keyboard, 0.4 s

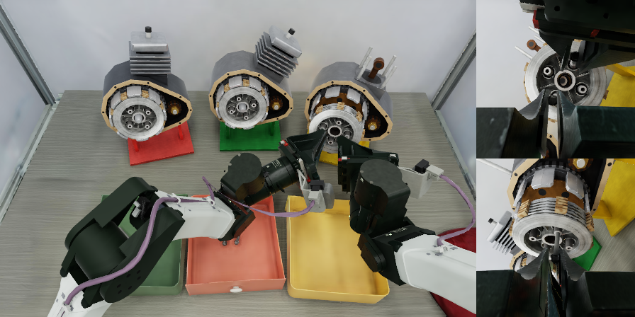R 220 525 426, 24 16 96, 21 95 -22, 9. L 170 520 440, 89 -23 39, 34 91 -24, 9. Camera 709, 0 80 60, 100 0 0

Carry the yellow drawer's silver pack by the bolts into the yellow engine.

R> d2 r1 w2 i1 j1 x9 L> a2 r2 w4 i1 q1 j1 x9
